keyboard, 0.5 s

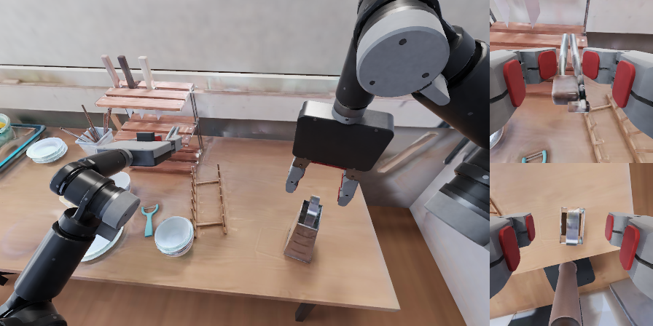R 177 462 358, 7 98 18, 94 0 -35, 106. L -258 502 610, 7 51 86, 100 0 -9, 24. Base. Camera 741, 0 71 71, 100 0 0

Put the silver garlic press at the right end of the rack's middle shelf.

L> d4 f6 w26 i1
